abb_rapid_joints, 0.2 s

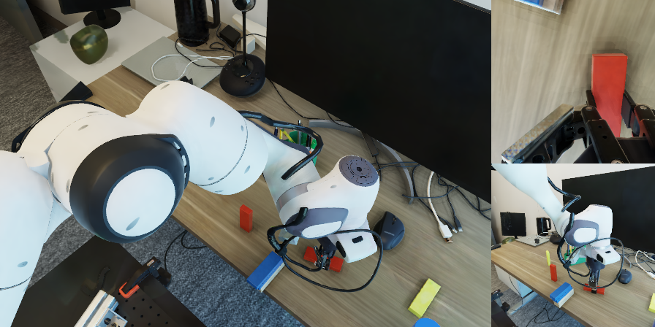R joints 11 50 -24 -100 31 143 39, 632 -130 17, 0 0 -100, 94 34 0, 29. Camera 204 -279 887, 46 43 -78, 69 -73 0
MoveAbsJ [10.9,50.5,-24.0,-99.6,31.4,142.7,39.3], vmax, fine, tool0;
g_MoveTo 29.3;

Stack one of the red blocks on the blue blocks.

MoveAbsJ [12.2,45.3,-25.3,-103.2,29.0,141.3,35.0], vmax, fine, tool0;
g_MoveTo 11.7;
